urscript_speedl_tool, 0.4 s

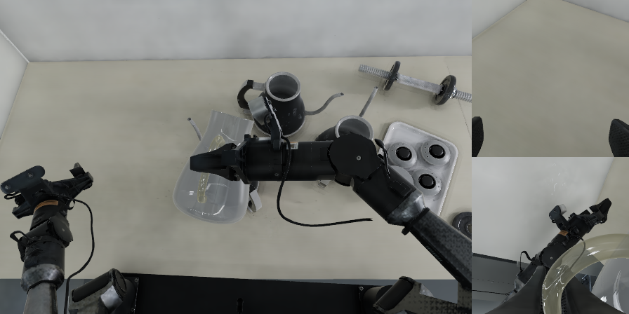R -70 467 194, -97 22 8, 23 92 31, 11. L -435 689 249, -39 57 72, 88 0 48, 98. Camera 869, -3 92 40, 100 3 0

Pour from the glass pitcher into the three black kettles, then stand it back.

speedl(in_tool([0.003, 0.006, 0.000, 0.01, -0.08, 0.15]), a=5) # right
rq_move(255) # right
speedl(in_tool([0.000, 0.000, 0.000, 0.00, 0.00, 0.00]), a=5) # left
rq_move(2) # left
